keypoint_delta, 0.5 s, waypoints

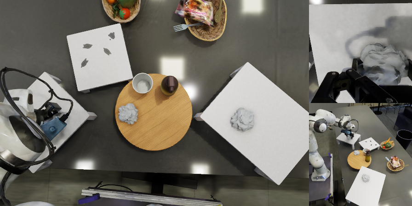R -388 778 3, 0 100 0, -70 0 -71, 78. Camera 899, -1 100 8, 100 1 0

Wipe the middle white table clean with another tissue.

R523508516473500469528499525
